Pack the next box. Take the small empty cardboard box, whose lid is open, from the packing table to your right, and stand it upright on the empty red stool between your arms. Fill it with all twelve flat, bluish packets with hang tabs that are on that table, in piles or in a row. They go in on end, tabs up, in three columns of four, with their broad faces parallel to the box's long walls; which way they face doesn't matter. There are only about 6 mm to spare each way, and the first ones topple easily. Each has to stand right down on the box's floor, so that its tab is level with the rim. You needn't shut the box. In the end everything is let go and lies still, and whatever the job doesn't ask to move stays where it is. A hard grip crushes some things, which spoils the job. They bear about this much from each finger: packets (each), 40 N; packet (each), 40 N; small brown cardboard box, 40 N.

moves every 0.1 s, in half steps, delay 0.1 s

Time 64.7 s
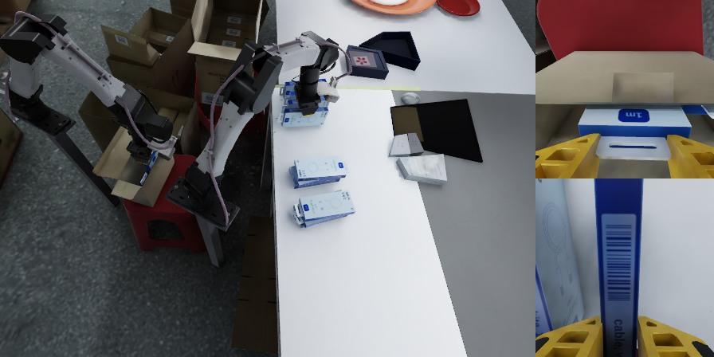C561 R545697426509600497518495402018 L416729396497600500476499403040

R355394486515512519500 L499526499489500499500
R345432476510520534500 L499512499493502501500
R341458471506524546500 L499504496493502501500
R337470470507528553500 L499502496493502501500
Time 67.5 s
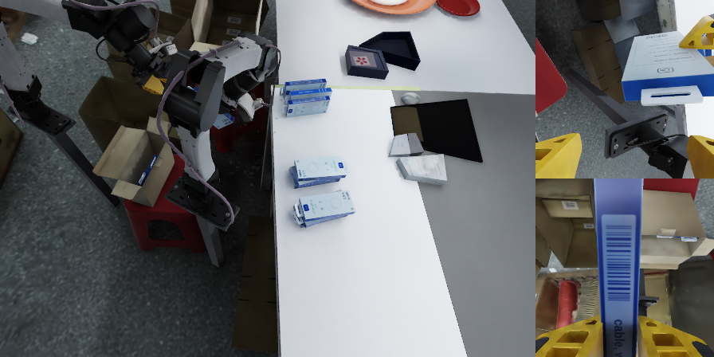C561 R472677410440579511482500402018 L445665412560578481574438476067

L526464514498476491500
L516468512503484492500
L515470511503488492500
L514470509505490490500
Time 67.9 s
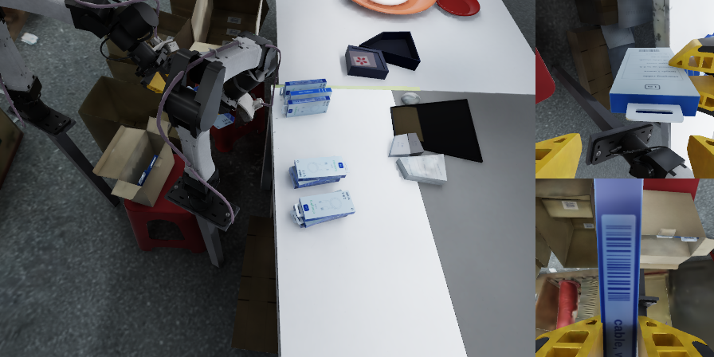C561 R472677410440579511482500402018 L448664413561578484576437486067

L514470506505492490500
L510474505505494493500
L506482500503496494500
L501490499
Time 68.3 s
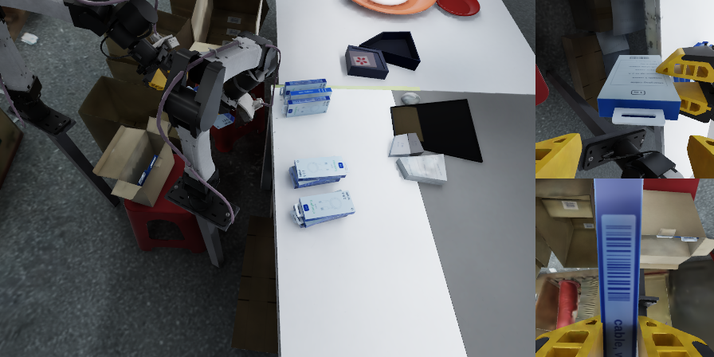C561 R472676410440579511482500402018 L449661415564576488575435487067

L499496499
hold
L499496499
L499496499
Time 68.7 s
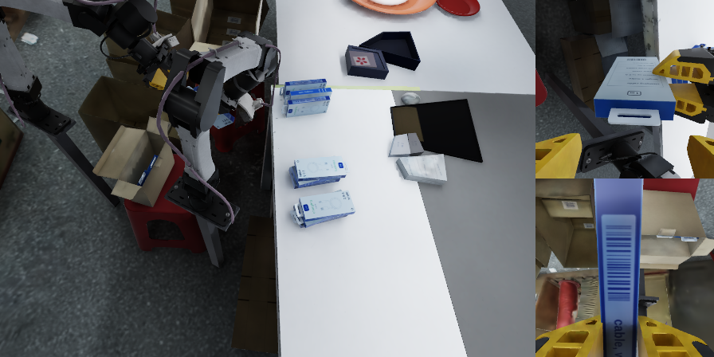C561 R472676410440579511482500402018 L450661415565575489574434488067

L499496499
L499496499
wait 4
L503504497497502497500
L506510495497502494500
L513528491496502496500
L516552488494502500500
L513556488496502504500
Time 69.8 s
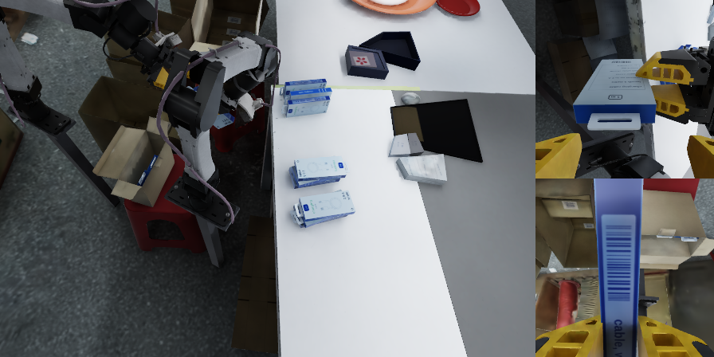C561 R472676410440579511482500402018 L453659414571570489569429487067

L508564490495502510500
L502566493497502514500
L497562494498502515500
L496554496498502515500
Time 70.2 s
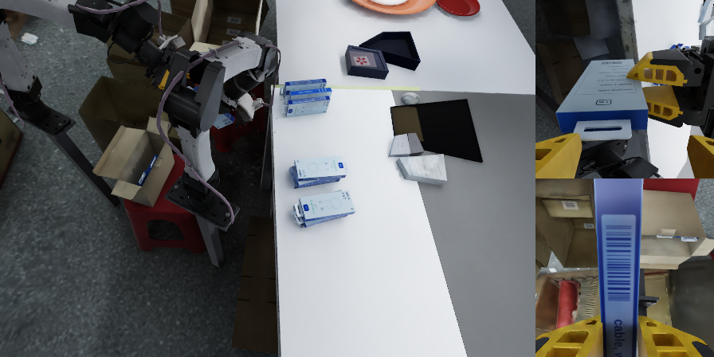C561 R472676410440579511482500402018 L456660413573568488567426488067

L494552497498502513500
L494550497498502513500
L494550497498502513500
L494544497498502513495
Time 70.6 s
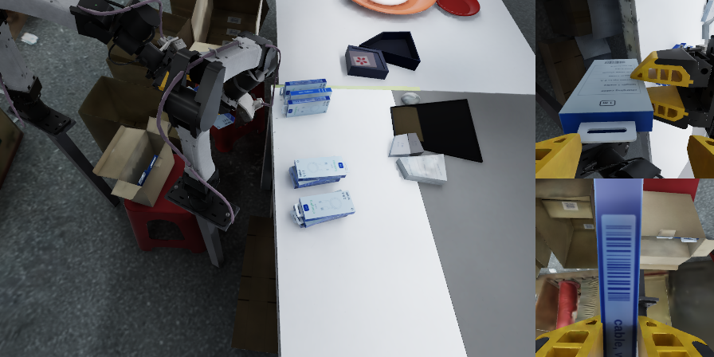C561 R472677410441580511482500402018 L456662413572569488567427488067

R497498503 L494536500498500510495
R496496504 L496520501500500506490
R496498501 L497502500500500500490
R497498503 L499494501500500500490
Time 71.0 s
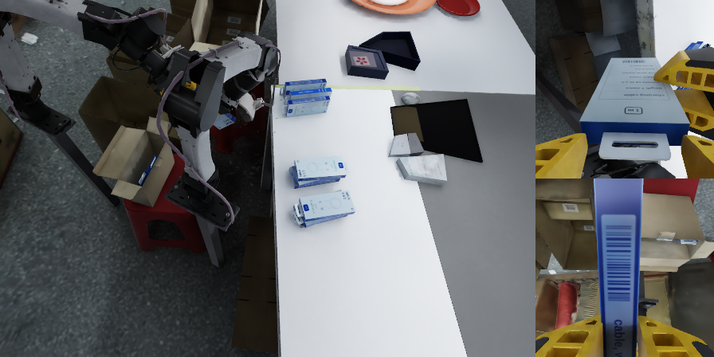C561 R472677410441580511482500402018 L455668413568572487571431488057

L499494501500500500490
L500492503500500497490
L501490501500500497490
L501492501500498497490
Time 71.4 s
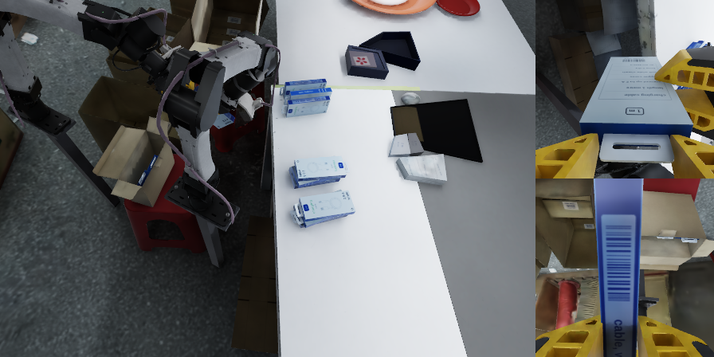C561 R472677410440579511482501402018 L455668413568572486571431488042

L500494503500498500493
L500494503501498499495
L500494503501498499495
L499494501500500500505
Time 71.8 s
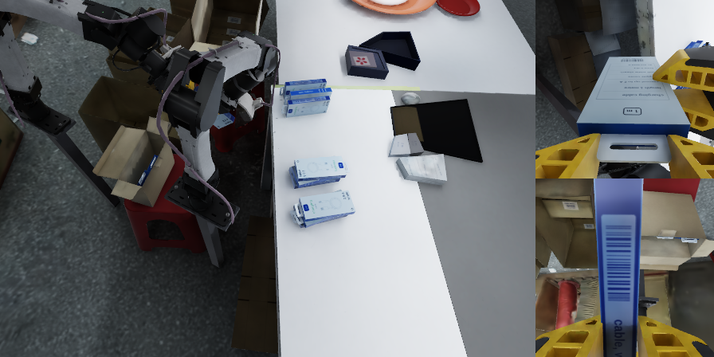C561 R472677410440579511482501402018 L455668412568572486571430488040

L499494501
L500494500
L500494500
L500494500
L500494503
L501494501
L500496500
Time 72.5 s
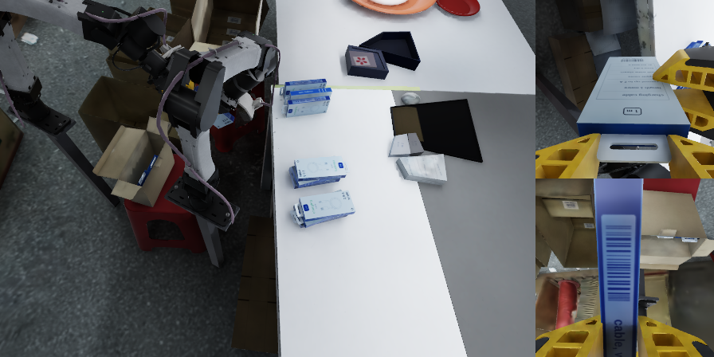C561 R471677410440579511482501402018 L455668413568572486571431488040

L501496499
L500496500
L500496500
hold
L500496500
hold
R501500499500500500540 L500496500
R501500499500500500540
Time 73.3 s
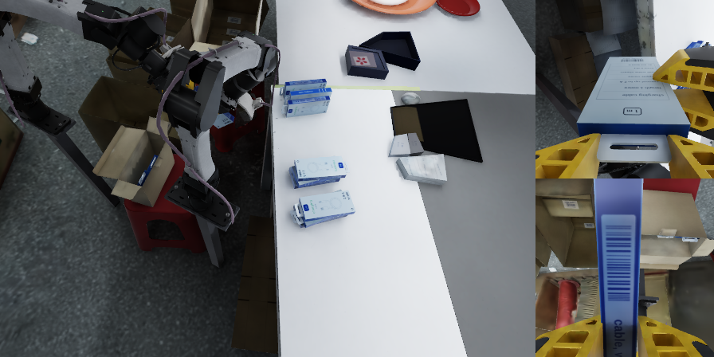C561 R471677411440579511482501402027 L455668412567573486572431488040

R500500500500500500523 L504492499
L506492500
L506492500
L506492500
